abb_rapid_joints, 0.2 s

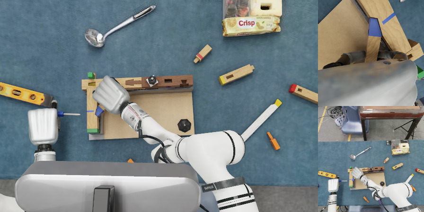R joints 97 -105 -4 -75 -27 50 -40, 410 113 85, 6 11 -99, 56 82 13, 22, tips 4 99 116, -9 120 146, -17 78 93, -35 75 87, -51 83 81. L joints -30 -102 9 -91 50 104 49, 363 281 82, 46 -14 -88, 89 6 45, 15, tips -3 91 114, 19 109 147, 18 81 75, 34 84 74, 51 87 68. Camera 226 -42 1136, 15 0 -99, 0 -100 0
T_ROB_R: MoveAbsJ [97.4,-104.9,-4.5,-74.5,-27.3,50.2,-40.4], vmax, fine, tool0;
T_ROB_R: g_MoveTo 22.5;
T_ROB_R: Set_thumb [3.9,98.7,115.9];
T_ROB_R: Set_index [-9.5,120.4,146.0];
T_ROB_R: Set_middle [-17.3,78.4,93.0];
T_ROB_R: Set_ring [-34.6,74.8,87.4];
T_ROB_R: Set_little [-51.3,83.2,81.4];
T_ROB_L: MoveAbsJ [-30.4,-102.4,8.6,-90.9,50.3,104.1,48.6], vmax, fine, tool0;
T_ROB_L: g_MoveTo 14.8;
T_ROB_L: Set_thumb [-2.8,91.4,114.5];
T_ROB_L: Set_index [19.0,109.4,146.9];
T_ROB_L: Set_middle [18.2,80.5,75.1];
T_ROB_L: Set_ring [33.8,83.6,73.5];
T_ROB_L: Set_little [50.9,86.5,68.4];

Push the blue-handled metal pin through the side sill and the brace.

T_ROB_R: g_MoveTo 0.0;
T_ROB_R: Set_thumb [3.7,98.3,116.7];
T_ROB_R: Set_index [-9.5,120.3,146.0];
T_ROB_R: Set_middle [-17.4,78.4,93.1];
T_ROB_R: Set_ring [-34.5,74.8,87.3];
T_ROB_R: Set_little [-51.3,83.2,81.3];
T_ROB_L: MoveAbsJ [-30.8,-104.0,8.5,-89.4,51.0,105.2,49.4], vmax, fine, tool0;
T_ROB_L: g_MoveTo 0.0;
T_ROB_L: Set_thumb [-2.8,91.4,114.6];
T_ROB_L: Set_index [19.0,109.8,147.1];
T_ROB_L: Set_middle [18.3,80.4,75.2];
T_ROB_L: Set_ring [33.8,83.6,73.4];
T_ROB_L: Set_little [50.8,86.6,68.2];
